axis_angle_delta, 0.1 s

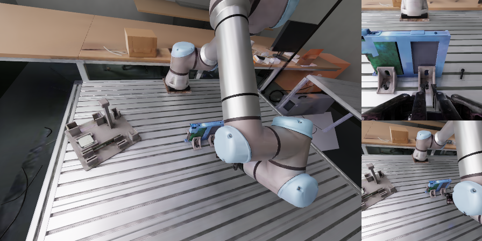R 489 44 38, -78 0 -62, 0 100 0, 12. Camera 721 -290 508, -61 32 -73, 29 94 17

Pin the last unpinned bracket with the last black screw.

position: 2.1 1.2 1.9; rotation: -0.40 -0.91 -0.05 8.8; gripper: 1.2
